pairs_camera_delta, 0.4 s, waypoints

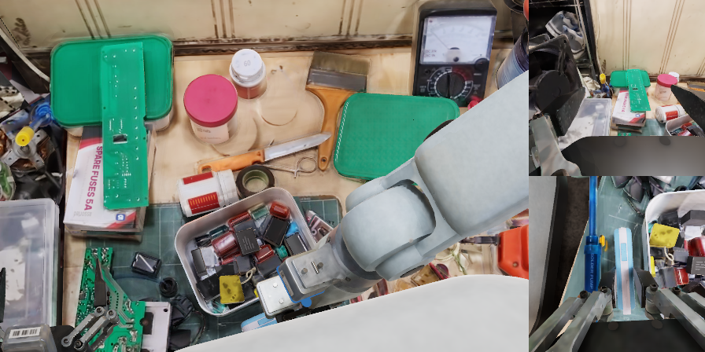R 24 182 990, -34 44 83, -40 -87 29, 22. L -235 97 818, -10 -84 54, 99 -10 3, 101. Camera 1069, 0 -32 -95

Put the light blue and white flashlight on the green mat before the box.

R: position x=+2 y=+3 z=+19 rotation rx=+0.0 ry=-0.2 rz=-0.2 grip=-22
